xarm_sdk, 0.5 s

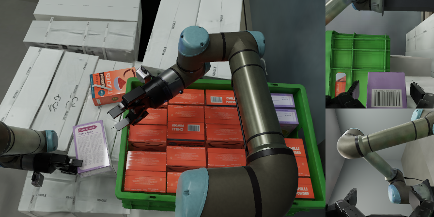R 438 174 344, -77 63 -5, 7 1 -100, 88. L 385 314 28, 6 -100 0, 0 0 -100, 84. Camera 113 -30 1061, 48 10 -87, 21 -98 0
right.set_servo_cartesian([437.8, 174.5, 343.9, -92.7, -3.3, 50.8])
right.set_gripper_position(850)
left.set_servo_cartesian([385.2, 314.3, 27.7, -90.0, -0.2, -176.3])
left.set_gripper_position(812)

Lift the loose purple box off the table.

right.set_servo_cartesian([438.0, 177.9, 342.8, -92.2, -2.7, 50.1])
left.set_servo_cartesian([385.3, 308.9, 28.7, -90.0, 0.3, -176.8])
left.set_gripper_position(257)
